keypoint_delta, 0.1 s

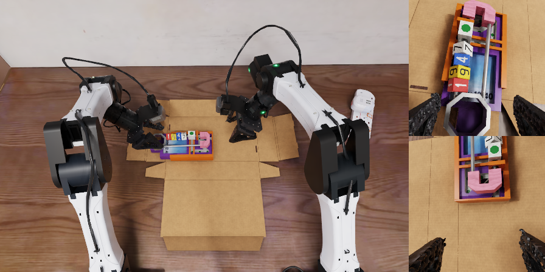R 74 712 428, -54 84 -11, -2 12 99, 69. L -145 743 423, 69 72 -8, 10 -20 -98, 70. Camera 818, -1 87 50, 100 1 0

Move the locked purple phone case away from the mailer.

R541479506491497501489491510 L526477502472532500481512513
